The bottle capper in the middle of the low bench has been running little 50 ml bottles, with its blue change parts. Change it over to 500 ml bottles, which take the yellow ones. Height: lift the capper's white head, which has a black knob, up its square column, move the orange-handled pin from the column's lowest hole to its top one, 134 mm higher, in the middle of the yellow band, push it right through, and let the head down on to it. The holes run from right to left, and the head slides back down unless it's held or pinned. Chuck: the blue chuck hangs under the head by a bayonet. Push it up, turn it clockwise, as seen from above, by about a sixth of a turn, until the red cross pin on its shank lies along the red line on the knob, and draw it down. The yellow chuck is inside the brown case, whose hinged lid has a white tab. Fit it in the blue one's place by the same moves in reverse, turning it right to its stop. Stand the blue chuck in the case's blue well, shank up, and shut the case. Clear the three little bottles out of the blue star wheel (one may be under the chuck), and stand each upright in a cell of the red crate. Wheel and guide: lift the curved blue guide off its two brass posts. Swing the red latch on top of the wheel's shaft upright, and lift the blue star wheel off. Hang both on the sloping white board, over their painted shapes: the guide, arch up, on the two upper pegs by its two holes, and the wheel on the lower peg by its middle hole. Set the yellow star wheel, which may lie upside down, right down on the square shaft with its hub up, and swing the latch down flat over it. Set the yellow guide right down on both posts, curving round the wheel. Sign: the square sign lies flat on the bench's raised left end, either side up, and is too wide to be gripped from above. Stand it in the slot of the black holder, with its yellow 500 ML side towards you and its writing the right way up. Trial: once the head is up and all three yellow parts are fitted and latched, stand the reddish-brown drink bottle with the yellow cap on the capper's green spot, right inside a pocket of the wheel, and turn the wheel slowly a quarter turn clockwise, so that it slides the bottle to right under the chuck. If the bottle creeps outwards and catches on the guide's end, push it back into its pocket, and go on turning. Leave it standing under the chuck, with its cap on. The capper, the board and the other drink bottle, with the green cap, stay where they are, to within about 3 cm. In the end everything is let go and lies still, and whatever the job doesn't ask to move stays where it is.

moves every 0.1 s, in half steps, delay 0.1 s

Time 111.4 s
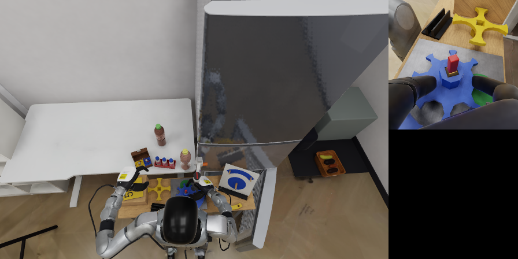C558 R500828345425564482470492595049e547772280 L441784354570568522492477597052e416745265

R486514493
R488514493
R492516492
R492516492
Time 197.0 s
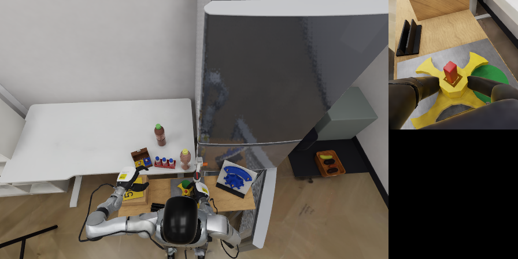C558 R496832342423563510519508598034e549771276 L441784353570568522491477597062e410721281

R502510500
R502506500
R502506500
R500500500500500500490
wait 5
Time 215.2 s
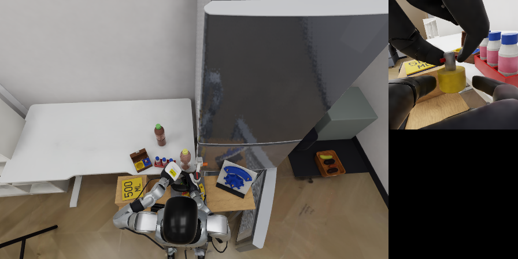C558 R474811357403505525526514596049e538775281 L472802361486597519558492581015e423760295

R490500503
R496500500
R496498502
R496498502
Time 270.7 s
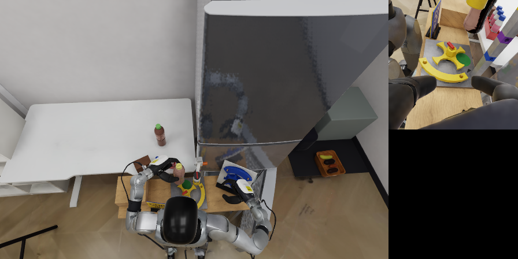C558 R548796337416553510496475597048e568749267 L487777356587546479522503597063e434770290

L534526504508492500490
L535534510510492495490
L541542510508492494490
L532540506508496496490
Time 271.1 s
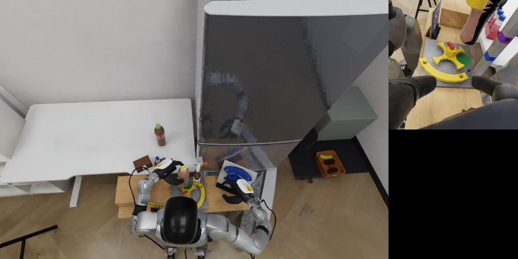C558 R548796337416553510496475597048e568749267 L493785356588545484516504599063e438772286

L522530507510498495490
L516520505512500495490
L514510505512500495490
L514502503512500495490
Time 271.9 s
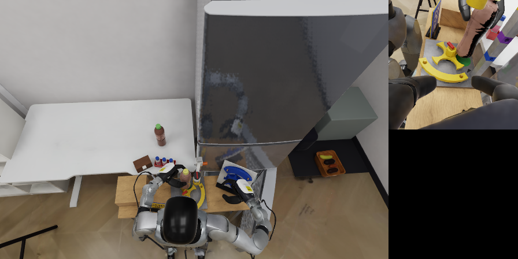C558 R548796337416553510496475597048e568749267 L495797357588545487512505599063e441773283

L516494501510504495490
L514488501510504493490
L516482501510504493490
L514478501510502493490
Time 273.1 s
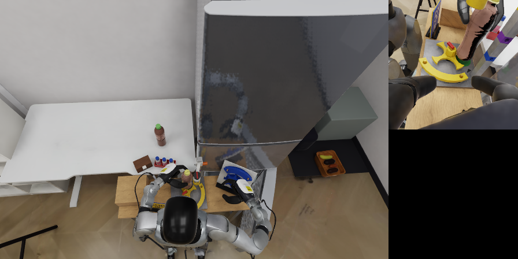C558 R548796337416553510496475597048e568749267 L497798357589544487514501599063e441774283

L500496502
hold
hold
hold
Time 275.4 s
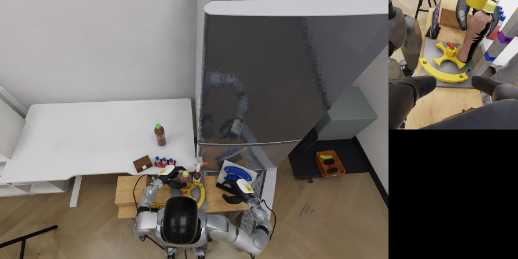C558 R548796337416553510496475597048e568749267 L495804358589543488513500599063e441773284

L498506496
L500504496
L500504496
R488512499501490488529 L500506496
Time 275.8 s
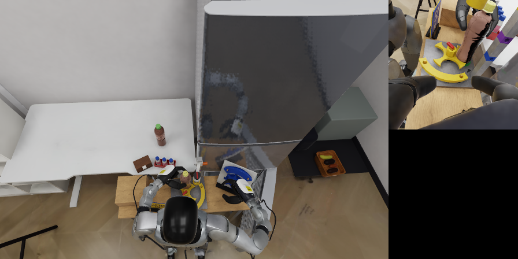C558 R548796337416553510496475597048e568749267 L495805358589543488513501599063e440773284

R478522499503480476529 L500510494
R470532498502472466517 L500510494498502500536
R470532500504470464506 L500508494498502500536
R470534500504470464500 L502506496498500500527
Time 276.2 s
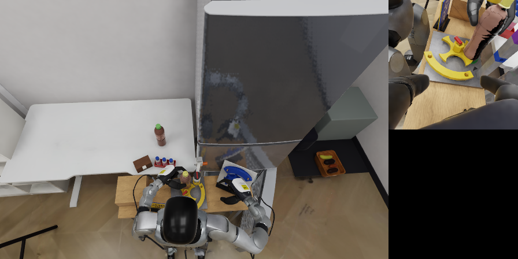C558 R545799337423564502482476595071e568749268 L495805357589543487514500599072e440773284

R470534500504470464500 L498510498496498500507
R470534500504470464500 L496510498
R470534500506470464500 L496512498
R470534502506470464500 L470496506
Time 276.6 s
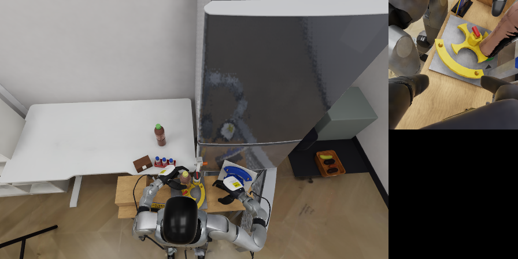C558 R540805337438578491460480590072e568750270 L495804357589543487515499599084e440773284

R468534500504470464500 L445482511
R478524499503480476500 L451480513
R478522497503482478500 L449470511504496502500
R478522499503482478500 L440466507506494506500
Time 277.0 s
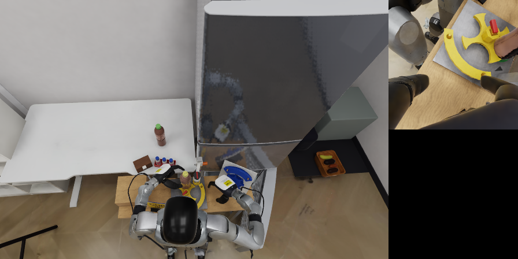C558 R536809337456588484444486582072e568751272 L488803358589544486514502599084e437772285

R476522501503480478500 L434464508506494508500
R478522499503482478500 L430464504511490509500
R478522497503482478500 L424466496513486511500
R476522499503480476500 L415464493515484515500
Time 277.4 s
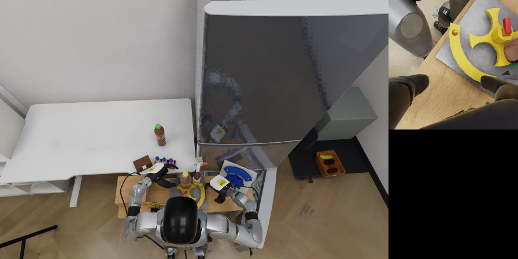C558 R533812337469593481434493575072e568752274 L478798358587548491511499599084e433769282

R482516501503486484500 L442468499513488511500
R482518499503486484500 L440468499515488511500
R482518499503484482500 L432470496515486513500
R478522499503480476500 L413464493517484517500
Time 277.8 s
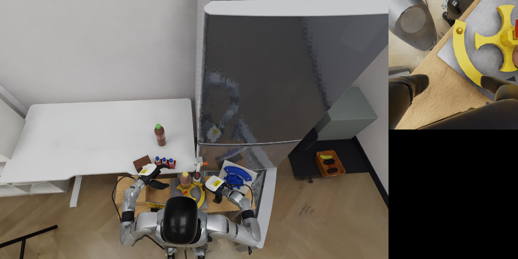C558 R531815337481596480428499569072e567754276 L468794356584555500505493600084e430767276

R482514499501484484500 L438468499513488513500
R482516499503484484500 L436466500513488513500
R480518499503482480500 L428468496515486515500
R476522499505480476500 L413466493517482517500
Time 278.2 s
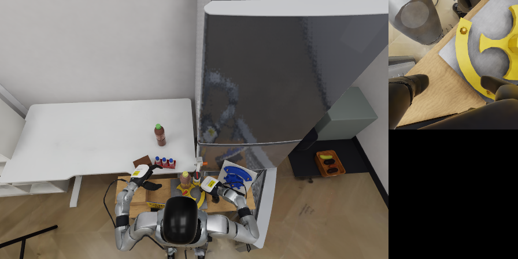C558 R528818337493598480421507561072e566756279 L457790355579561508500487599084e427764271

R470526500504476472500 L416462495517482517500
R470528498504474470500 L422462496515484515500e485472475
R476522499505478476500 L442470497513488511500e487478483
R480526497503480478500 L464480500508492508500
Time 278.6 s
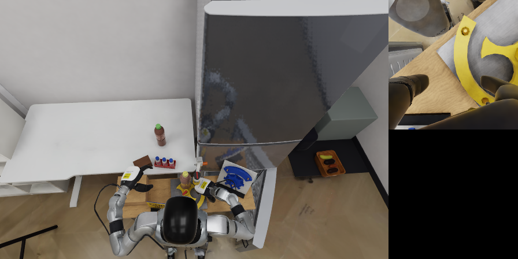C558 R524821337510598482416518551072e563760283 L445786353572567519494479598084e426760267

R480528499503482480500 L476490503504494504500
R478528501505482480500 L480494503
R488528499503488486500 L482496503
R494524500502492492500 L482496503
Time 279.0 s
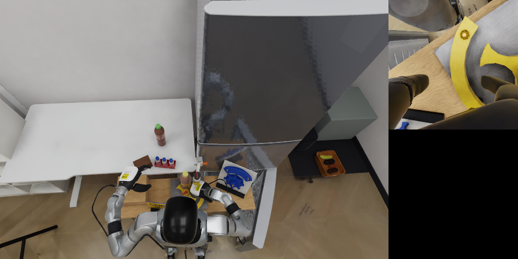C558 R521825337522596484414527543072e560763286 L444784353571568520494477597085e425759266

R496520502 L482496503
R492516504e488512499 L486496501
R490516505e488512497 L490498501
R492516506 L494500500
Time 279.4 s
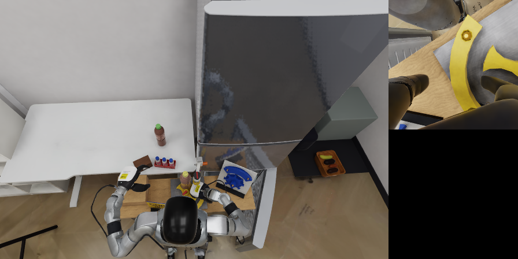C558 R521829336525596484414529542072e559764286 L442784354570568522492477597085e425759266

R496510504
R494504502
R490500503
R490500503
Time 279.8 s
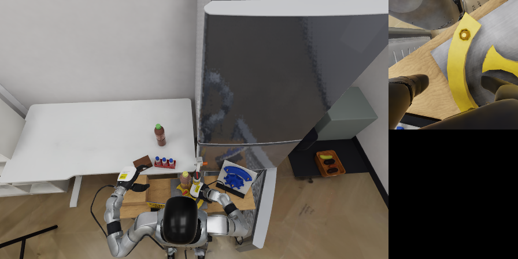C558 R521831337525596484414529542072e558765286 L442784354570568522492477597085e425759266

R490500503
R490500503
R492498502
R494498502
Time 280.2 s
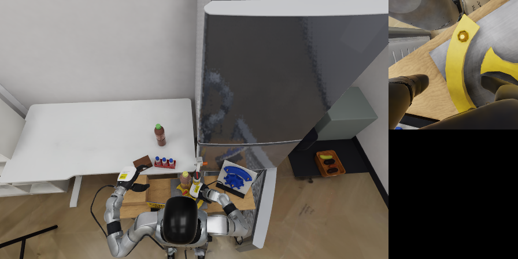C558 R521831337525596485414529541072e558765286 L442784354570568522492477597085e425759266

R496498502
R498498504
hold
hold
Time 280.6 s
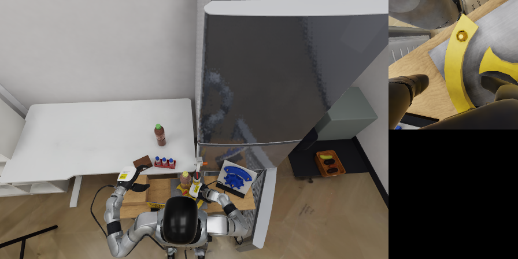C558 R520831337525596485414529541072e558765286 L442784354570568522492477597085e425759266

hold
hold
R498500492
R497500486
R499500488
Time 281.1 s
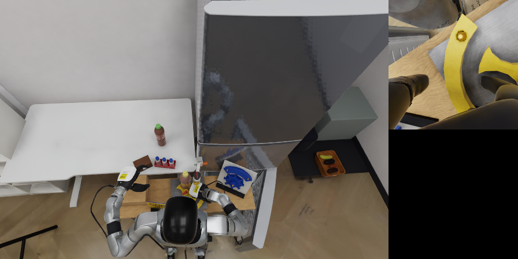C558 R520831337525596485413529541072e558765286 L442784354570568522492477597085e425759266

R501500488
R501500486
R501500486
R499502486
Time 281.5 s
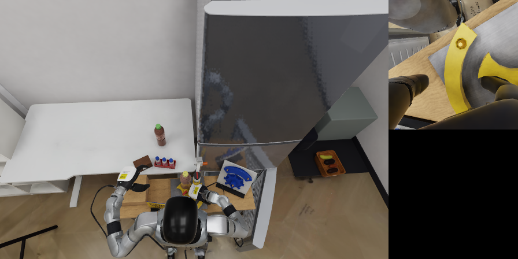C558 R519830335524596486413528541072e558765284 L442784354570568522492477597085e425759266

R495502482
R495504482
R493504478
R491504476
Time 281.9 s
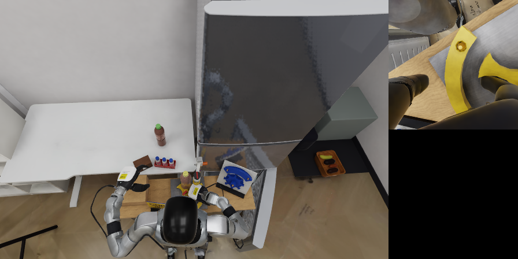C558 R519830334525596487414528542072e558766283 L442784354570568522492477597085e425759266

R491504476
R489506477
R484506473
R487506475
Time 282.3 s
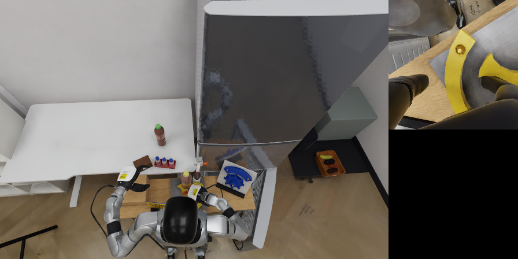C558 R518830333525596487415528544072e557766282 L442784354570568522492477597085e425759266

R484506473
R482506473
R482506473
R480506473496496500500
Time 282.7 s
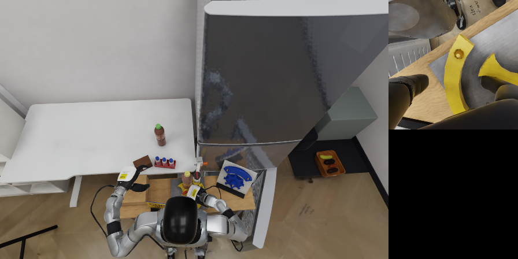C558 R517830332526596487415529544072e557766280 L442784354570568522492477597085e425759266

R478506473496496500500
R478506473496496502500
R476506473496494502500
R476504473496494502500
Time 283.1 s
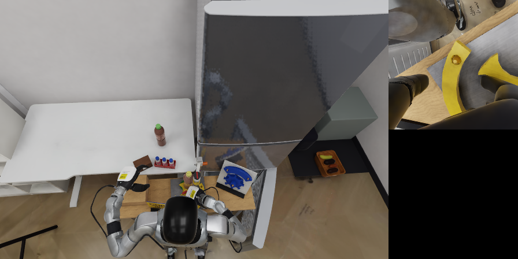C558 R515830331526596488415529545072e555767280 L442784354570568522492477597085e425759266

R477504475494494502500
R475504475494496502500
R473506473494496502500
R475504475496496502500
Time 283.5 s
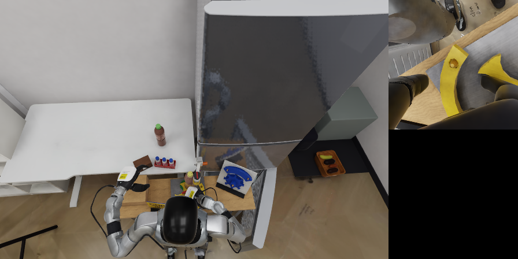C558 R514830330527596487415529544073e554768279 L442784354570568522492477597085e425759266

R473504477496494504500
R473504477496494502500
R473504477494494502500
R473504479496496504500
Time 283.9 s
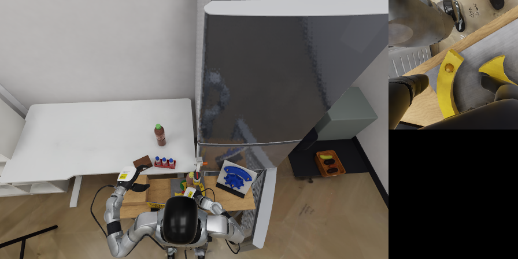C558 R512830329527596487415530544073e553769279 L442784354570568522492477597085e425759266

R471504480496494504500
R473504481496496504500
R471504482496494502500
R469504482496496502500
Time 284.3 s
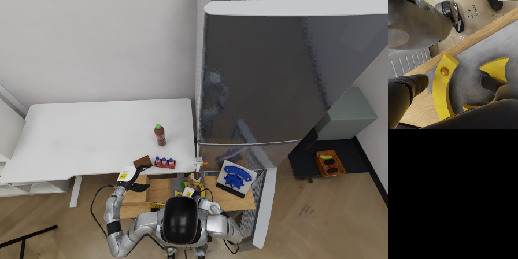C558 R509830329527596487415529544073e551770279 L442784354570568522492477597085e425759266

R471504482496494502500
R471504484496496504500
R471504486496494504500
R471504486496496504500
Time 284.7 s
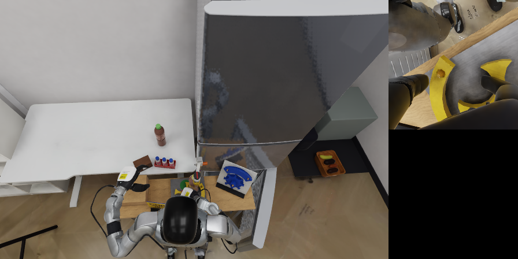C558 R507830329527595487415530544073e550771279 L442784354570568522492477597085e425759266

R471504486496494504500
R469502488496496504500
R473502487496494502500
R473504487496496502500
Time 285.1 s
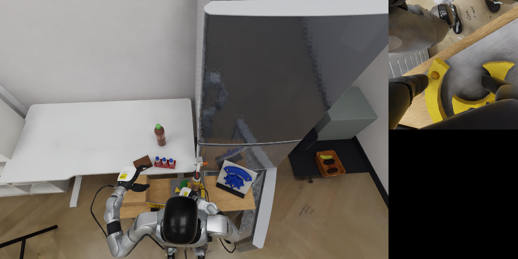C558 R505830329527595487415530544073e548772280 L442784354570568522492477597085e425759266

R471504488496494504500
R473504487496496504500
R473502487496494504500
R471502490496496502500
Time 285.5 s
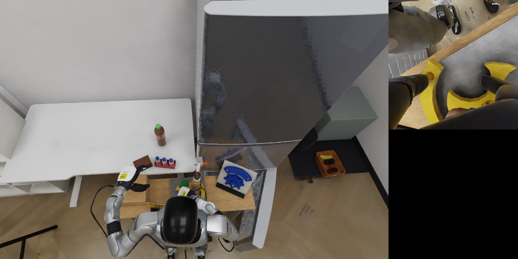C558 R503830329527595487415530544073e547773281 L442784354570568522492477597085e425759266

R473504489498494502500
R477504487498496504500
R483502485498494504500
R485502485496496504500
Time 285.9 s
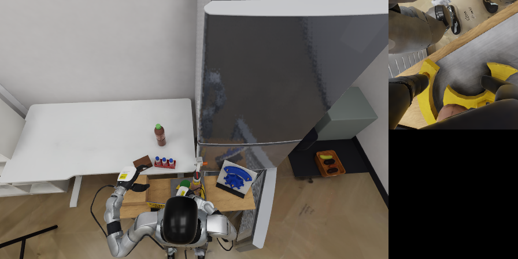C558 R502830330527595487415530544073e545773282 L442784354570568522492477597085e425759266

R485502485496494504500
R489502483496494504500
R493502478496494504500
R499502480
R503502482
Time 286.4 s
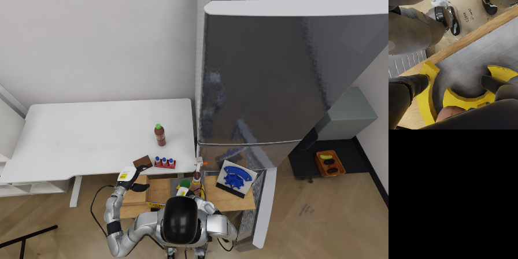C558 R501831329526596487414529543073e546773281 L442784354570568522492477597085e425759266

R503500490
R502500492
R500498494
R500500496
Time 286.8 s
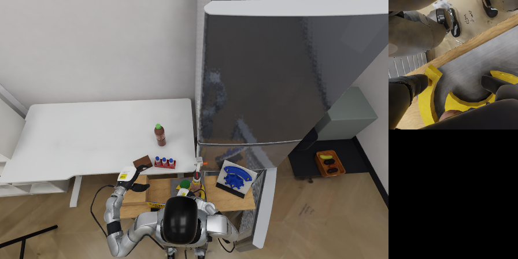C558 R502831327525596486414529541073e547772281 L442784354570568522492477597085e425759266

hold
R500500496
R500500496
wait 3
R494500500
R488498501
R484498503
R480498505
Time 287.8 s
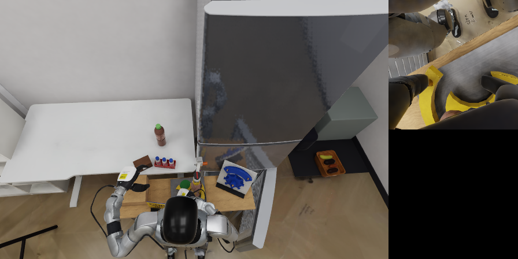C558 R501831327526595486414530542073e546773281 L442784354570568522492477597085e425759266

R480500507
R478500507
R482500505
R488500505
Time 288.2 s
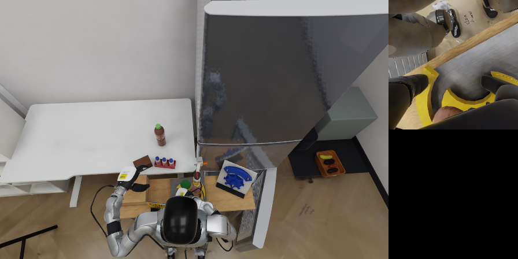C558 R500831328526595485414530542073e545773282 L442784354570568522492477597085e425759266

R492500502
R492500502
R496498500
R500500498
R504498496
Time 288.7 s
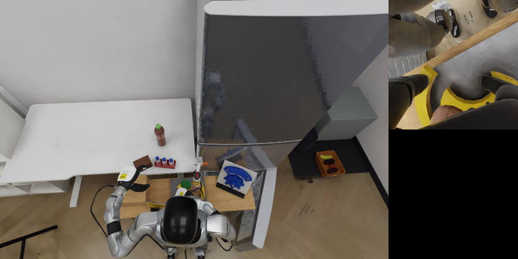C558 R499831328526595486414530542073e545773282 L442784354570568522492477597085e425759266

R508498492
R508500494
R506498500
R504498504
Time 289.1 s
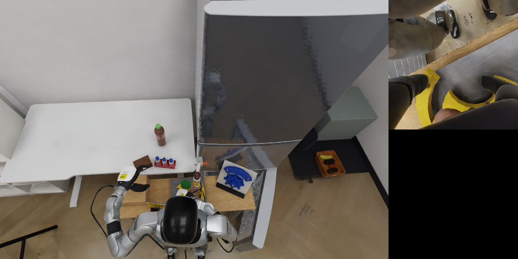C558 R500831326525596486413529541073e546773281 L442784354570568522492477597085e425759266

R504498504
R504500502
R504500502
R504500504
R504500502
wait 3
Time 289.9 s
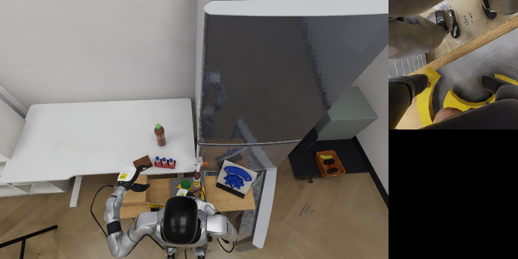C558 R500831327525596486413529541073e546773281 L442784354570568522492477597085e425759266

hold
R502480498
R502462496498498500500
R503440480492492504500
R504430464484484507500
R511426441477478513500
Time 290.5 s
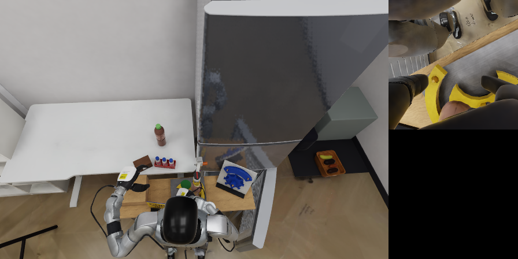C558 R501824325526595484413530539073e548772281 L442784354570568522492477597085e425759266

R516426427471474518500
R538428422465482522500
R552428425463494524500
R561436447469510524500
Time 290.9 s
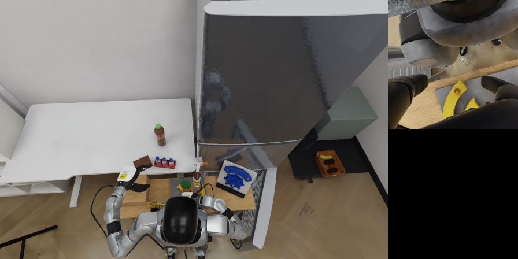C558 R507813313521593470407528524073e558765281 L442784354570568522492477597085e425759266

R558440471477522523500
R548452491485524519500
R552456507493530516500
R561458517497536514500
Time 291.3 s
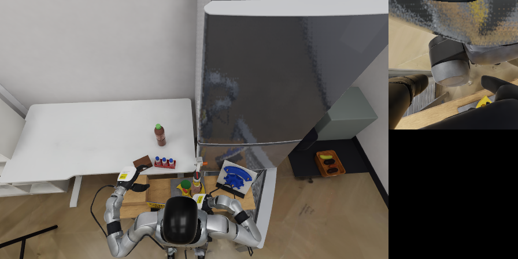C558 R518805305508589455407523529073e568753274 L442784354570568522492477597085e425759266

R553468519501530510500
R550468533506532508500
R548472537510532507500
R550476533508532506500
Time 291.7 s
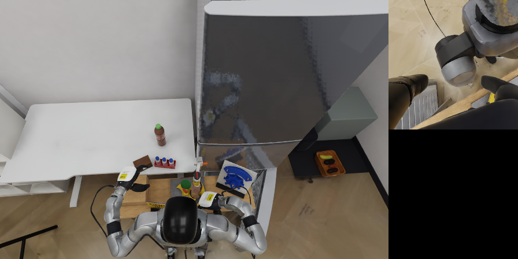C558 R527801306495588453413519545073e569745267 L442784354570568522492477597086e425759266

R544480538510528505500
R536482536510524505500
R532484532510522505500
R527488527508520506500
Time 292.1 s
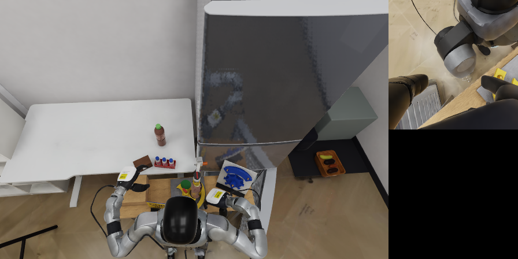C558 R533799310487590459420515557073e568744262 L442784354570568522492477597086e425759266

R521490521506516506500
R519490519504514504500
R519490519504514504500
R519490521506516504500
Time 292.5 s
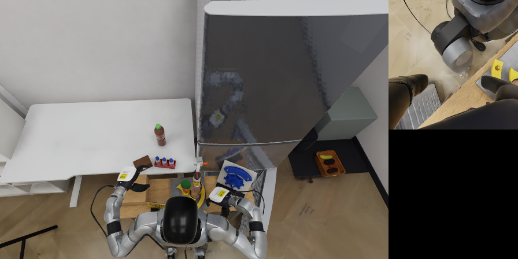C558 R536798312484591462423512563073e567744261 L442784354570568522492477597086e425759266

R519492521506516506500
R517492517504512504500
R515494511502508502500
R511494509502506502500
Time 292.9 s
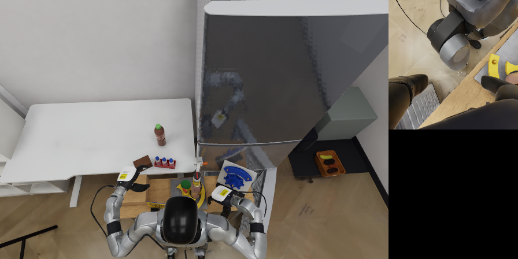C558 R537797314480592465427510567073e567745260 L442784354570568522492477597086e425759266

R511494509502506502500
R508494508502506502500
R508494508502506502500
R506494508
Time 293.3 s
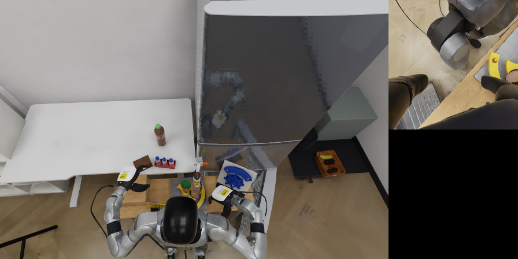C558 R538797314480592466427509568073e567745260 L442784354570568522492477597086e425759266

R504496504
hold
hold
hold
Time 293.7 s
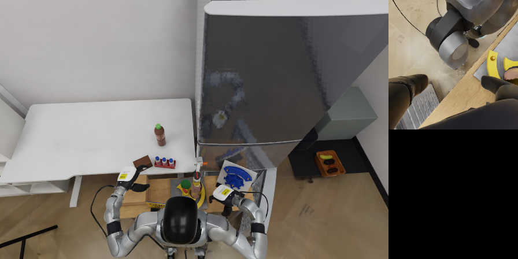C558 R539797315478592467428508569073e567745260 L442784354570568522492477597086e425759266

hold
hold
hold
hold
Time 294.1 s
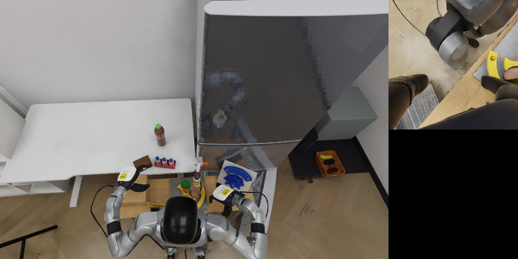C558 R539797315478592467428508569073e567745260 L442784354570568522492477597086e425759266

hold
hold
hold
hold
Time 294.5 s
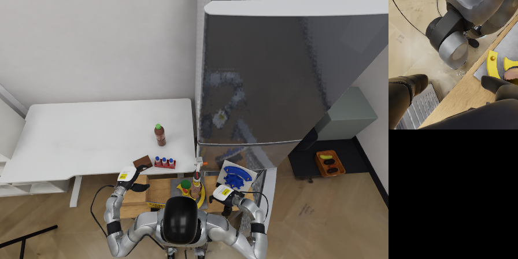C558 R539797315478592467428508569073e567745260 L442784354570568522492477597086e425759266

hold
hold
hold
